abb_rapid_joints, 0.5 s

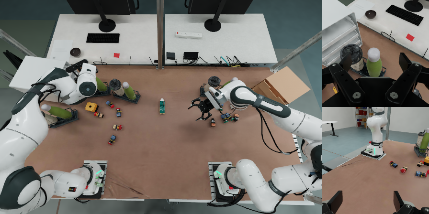R joints 110 -51 -89 -128 19 118 -106, 396 -218 329, -46 80 -37, 87 50 0, 88. L joints -9 -2 -2 -120 63 139 -90, 665 486 405, 64 46 -62, 58 -81 0, 87. Camera 181 -8 1168, 30 -1 -95, 0 -100 1
T_ROB_R: MoveAbsJ [109.6,-51.3,-88.8,-128.4,18.6,117.9,-105.7], vmax, fine, tool0;
T_ROB_R: g_MoveTo 87.6;
T_ROB_L: MoveAbsJ [-9.4,-2.2,-1.9,-120.0,63.0,139.2,-89.7], vmax, fine, tool0;
T_ROB_L: g_MoveTo 86.8;

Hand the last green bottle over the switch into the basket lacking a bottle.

T_ROB_L: MoveAbsJ [-8.9,-2.2,-2.2,-119.9,62.9,139.4,-89.5], vmax, fine, tool0;
T_ROB_L: g_MoveTo 87.2;
